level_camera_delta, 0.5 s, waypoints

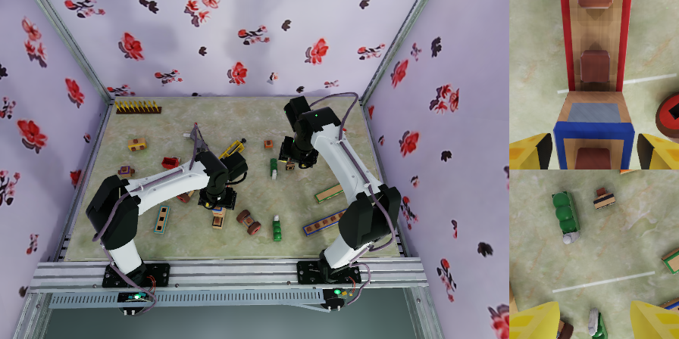R 140 725 433, -6 99 15, 98 9 -20, 48. L -101 833 326, -2 100 -1, 99 2 -14, 58. Camera 912, 2 88 48, 100 -2 0

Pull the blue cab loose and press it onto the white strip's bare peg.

R500500500500500500499 L502498503501501499499
